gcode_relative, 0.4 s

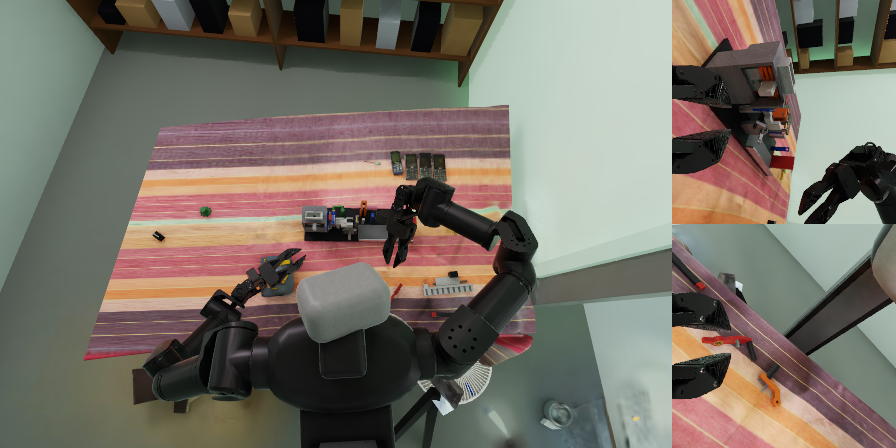R 260 -186 168, -73 21 -65, 61 65 -46, 24. L 325 134 102, 55 -82 -15, -83 -56 0, 24. Camera 66 0 1286, 30 0 -96, -5 -100 -2

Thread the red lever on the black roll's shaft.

T1 G91 G1 X-11.5 Y-15.3 Z-0.9 A5.5 B2.7 C1.0 S24.9
T2 G91 G1 X0.0 Y0.0 Z0.0 A0.0 B0.0 C0.0 S25.4
